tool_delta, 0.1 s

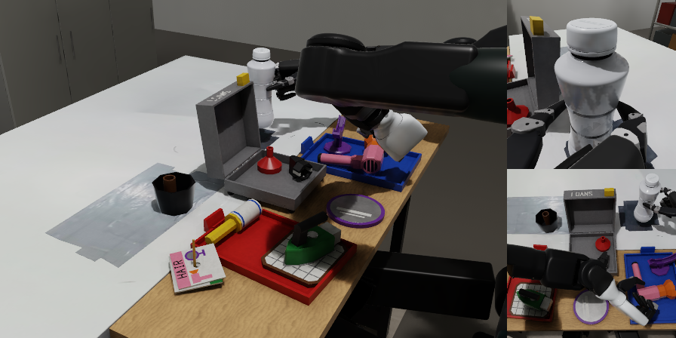R 21 435 1216, -80 26 -54, -56 -1 83, 51, tips 22 58 204, 18 129 203, 3 68 134, -20 76 137, -43 84 138. L 267 500 1040, -9 53 84, 81 53 -25, 57, tips 5 77 186, 9 153 181, 20 97 133, 42 104 129, 65 111 125. Camera 578, 0 48 88, 100 -1 0

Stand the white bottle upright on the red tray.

R500500500500500500490t500499500i500500500m500500500 L500500500500500500505t500500500i500499500
